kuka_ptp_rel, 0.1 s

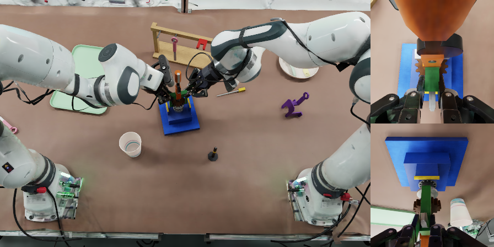R joints 28 11 21 -130 74 147 62, 326 -9 180, -17 68 -71, -97 -25 -1, 17. L joints -43 2 -18 -144 -54 172 67, 307 60 179, 12 -49 -87, -97 -26 1, 17. Camera -262 6 1100, 44 -1 -90, 1 -100 2

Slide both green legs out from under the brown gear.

R: PTP_REL {A1 -0.34, A2 -0.47, A3 -0.21, A4 -0.56, A5 0.09, A6 -0.46, A7 -0.42}
R: GRIP(0.3)
L: PTP_REL {A1 0.02, A2 -0.42, A3 0.04, A4 -0.44, A5 -0.69, A6 -0.05, A7 0.70}
L: GRIP(0.0)
